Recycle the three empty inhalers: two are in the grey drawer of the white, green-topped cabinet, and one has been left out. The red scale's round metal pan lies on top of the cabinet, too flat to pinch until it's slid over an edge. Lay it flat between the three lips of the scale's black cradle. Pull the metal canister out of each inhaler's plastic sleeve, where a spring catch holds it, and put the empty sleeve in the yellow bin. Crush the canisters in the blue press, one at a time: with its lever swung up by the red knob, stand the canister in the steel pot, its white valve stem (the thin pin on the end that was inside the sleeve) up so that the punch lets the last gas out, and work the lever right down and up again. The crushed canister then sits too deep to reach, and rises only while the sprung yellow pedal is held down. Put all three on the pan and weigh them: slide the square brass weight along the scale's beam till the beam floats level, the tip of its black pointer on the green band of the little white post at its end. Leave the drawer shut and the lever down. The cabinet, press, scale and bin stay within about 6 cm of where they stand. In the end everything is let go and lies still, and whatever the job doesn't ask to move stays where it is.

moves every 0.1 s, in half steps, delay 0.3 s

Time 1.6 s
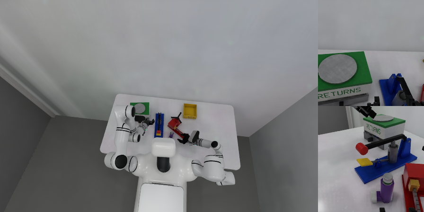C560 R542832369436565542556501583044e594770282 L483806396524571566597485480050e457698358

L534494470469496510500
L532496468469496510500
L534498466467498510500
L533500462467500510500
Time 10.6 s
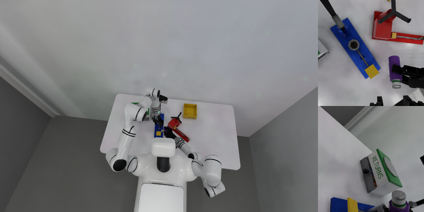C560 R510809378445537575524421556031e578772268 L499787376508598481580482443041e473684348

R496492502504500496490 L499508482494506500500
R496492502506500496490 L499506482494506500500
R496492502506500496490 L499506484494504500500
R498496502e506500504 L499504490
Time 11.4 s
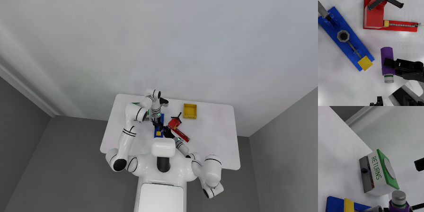C560 R508807378447536577518416551031e576772267 L498789370506596473577478440041e474686349

hold
hold
hold
hold
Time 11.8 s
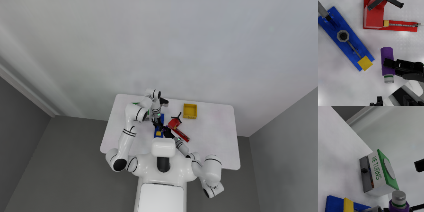C560 R508807379447536577517416551031e576772267 L498790370506596473577478440041e474688349

L514526505
L527552510500502500500
L520544505
L510538495
L510542493
L507540491
L503532490
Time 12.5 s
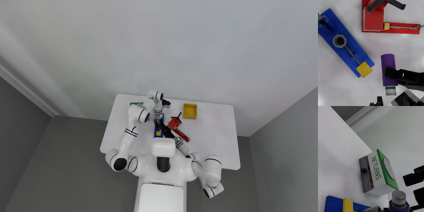C560 R508807379447536577517416551031e576772267 L502797371506596473576478439041e476694351

Re512500505 L502518494500500500469
Re512500505 L500506496500500500469
L500500500500500500481
L500500500500500500489
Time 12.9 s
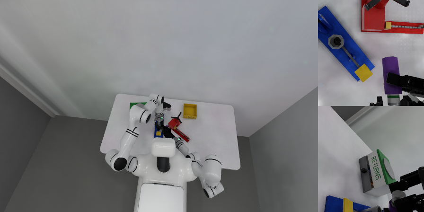C560 R508807379447536577518416551031e576772267 L503804370506596473576478439035e477698351

L500500502500500500489
L500500502500500500489
R504502502 L496498496
R506506506 L491494493
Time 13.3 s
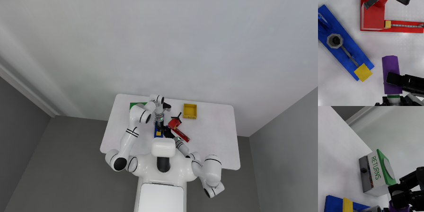C560 R508807379447536577517415551031e577772268 L503804370506596472576478439021e477698351

R526518524 L479482481
R545532541 L468474470
R555512546496506498490 L479480479
R553484545492512501490 L498490500
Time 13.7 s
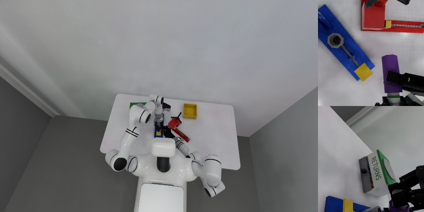C560 R508807379447535577518416551031e579773270 L502804369506596473576478438021e477696351

R545476541492512501490 L502496504
R545478539490512501490
R549476541488514503490
R551474543488516503490
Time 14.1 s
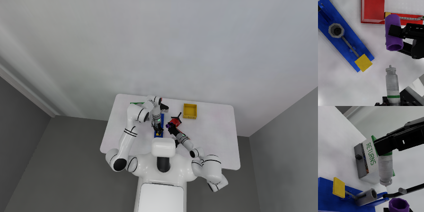C560 R519808388451539578520418553031e584773276 L499801366506596472576478439021e475690350

R551478545488516503490e513502547
R551482545488516503490e526498556
R555486546488514499490
R553492547488514499490 L507502510510496493490
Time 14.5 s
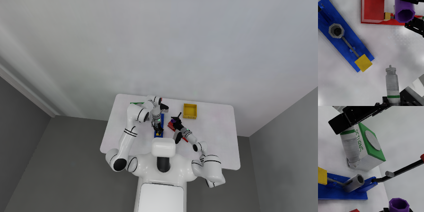C560 R530804397459545579529424558031e582775282 L499801366506596472576478439021e475690350

R553498549488516501490 L511502519519494487490
R553504549486516503490e524486559 L514498523521494487490
R550512551486516503490e526482560 L514498527521494487490
R550518553488516501490 L514500525521494487490
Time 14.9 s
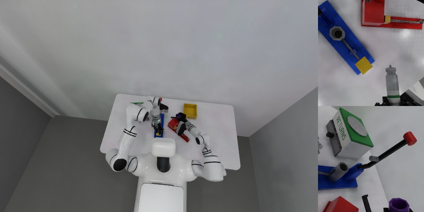C560 R541802406467551579537430561031e585774293 L499802367509597477576478438021e474687349

R546520553488516501490 L512500525521492487490
R542524553488516503490 L514498525521492485490
R540528555488516503490 L514498525521494485490
R538528556488516503490 L512500525521492487490
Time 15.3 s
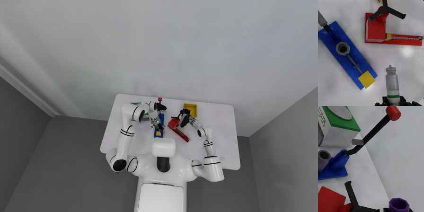C560 R552805418476559577547438563031e587771306 L503802372521598494576481438021e469680347

R534526558490516505490 L510502525519492487490
R532528558490516505490e496468560 L510502525519492487490
R530530556488516503490e494464563 L508502526521492487490
R530532556490514503490 L508502524521492487490
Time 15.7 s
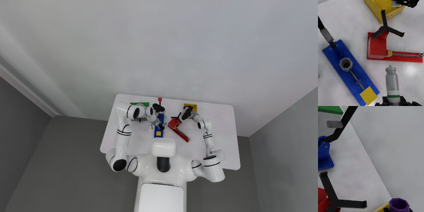C560 R559811427482565574554444562031e586768316 L506802376530595509576482438021e463677347

R526538554490514505490 L506504526521492487490
R523538547492512503490 L504504524519492487490
R512546527496506500490 L506506524521490485490
R505560512 L510506529525490482490
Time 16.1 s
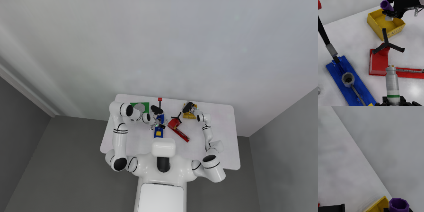C560 R565819439488570570563450560031e584761327 L509802382538589525577484438021e455680351

R502550500 L503510518515494489490
R498536500 L505512516517494489490
R498532502 L516506525527492482490
R498524498 L516512523529492480490
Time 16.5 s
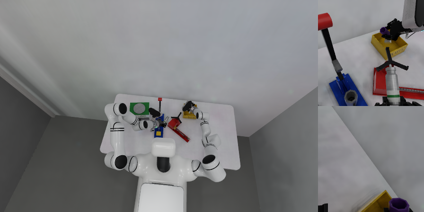C560 R568829443491572569565452559031e579756335 L511801387546579541579485440021e446691356

R498508500 L515512521527492480490
L518510525527492480490
L520510527529492480490
L518510525529492478490
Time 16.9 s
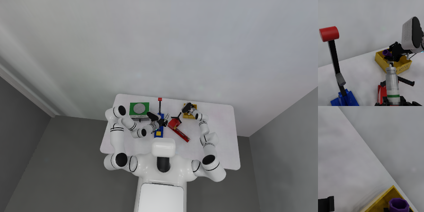C560 R567834444490572569565452559031e577755337 L515801395553560560580488441021e442710360

L520512523529492478490
L511510509515494489490
L512510505513496491490
L513502517519496487490
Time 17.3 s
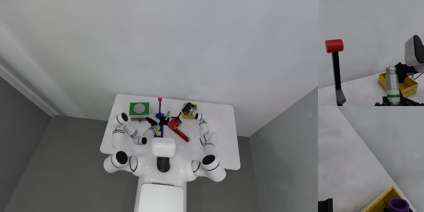C560 R567834444491572569565452559031e576755337 L518801401556539573581488443021e441728359

L511508511517496487490
L508506503510498493490
L508506503508498495490
L509502507510496493490
